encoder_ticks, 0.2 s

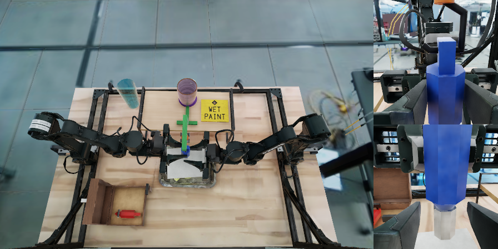R joints 11 98 36 61 13 0, -39 0 196, 6 100 -1, 100 -6 0, 44. L joints -7 88 38 48 -3 -1, -38 10 244, -4 -100 0, -100 4 1, 32. Camera -300 -7 1038, 42 1 -91, 0 -100 -1
2171,3168,2453,2743,2196,2050,44,1970,3048,2484,2594,2010,2031,32

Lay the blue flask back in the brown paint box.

2180,3139,2414,2746,2204,2052,50,1970,3047,2484,2594,2010,2031,0
